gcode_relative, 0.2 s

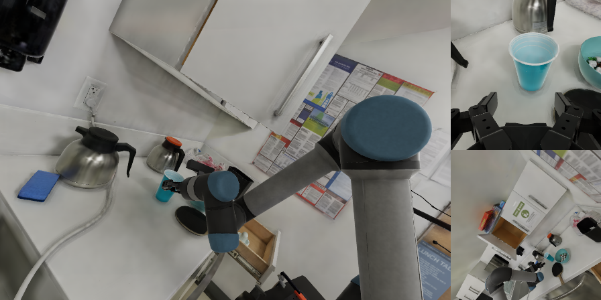R 554 275 117, 77 -16 -62, -20 -98 0, 75. Camera 55 654 433, 71 -69 -15, -53 -66 52

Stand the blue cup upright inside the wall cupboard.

G91 G1 X7.5 Y-8.7 Z-26.5 A0.0 B-0.1 C-0.6 S75.0
